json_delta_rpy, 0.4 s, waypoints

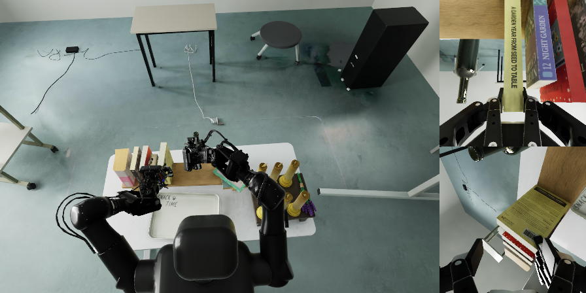R 505 76 406, 50 52 -69, -79 -6 -61, 76. L 489 212 307, 83 0 -56, 0 100 0, 31. Camera -82 -48 1383, 53 -2 -85, -4 -100 0

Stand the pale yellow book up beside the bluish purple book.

{"right": {"position": {"x": -0.2, "y": 0.3, "z": 0.0}}, "left": {"position": {"x": -3.9, "y": -0.5, "z": -3.5}, "rotation": {"roll": 0.5, "pitch": 0.6, "yaw": -0.2}, "grip": 0.53}}
